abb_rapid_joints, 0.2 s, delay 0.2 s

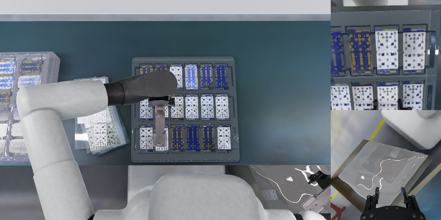R joints 62 114 -109 -122 -25 -24 56, 64 -442 74, -24 4 -97, 78 60 -17, 49. L joints -80 24 116 -91 20 -14 -58, 351 67 25, 0 -2 -100, -1 100 -2, 46. Camera 131 55 1137, 18 0 -98, 0 -100 0
T_ROB_R: MoveAbsJ [62.2,114.2,-109.4,-121.7,-25.1,-24.4,55.7], vmax, fine, tool0;
T_ROB_R: g_MoveTo 49.0;
T_ROB_L: MoveAbsJ [-79.6,23.6,115.9,-91.4,20.1,-13.6,-58.3], vmax, fine, tool0;
T_ROB_L: g_MoveTo 45.7;

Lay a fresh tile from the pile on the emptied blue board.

T_ROB_R: MoveAbsJ [63.9,106.5,-106.9,-125.8,-26.5,-22.4,59.4], vmax, fine, tool0;
T_ROB_R: g_MoveTo 47.1;
T_ROB_L: MoveAbsJ [-79.6,23.7,116.1,-91.4,20.2,-13.7,-58.3], vmax, fine, tool0;
T_ROB_L: g_MoveTo 57.9;
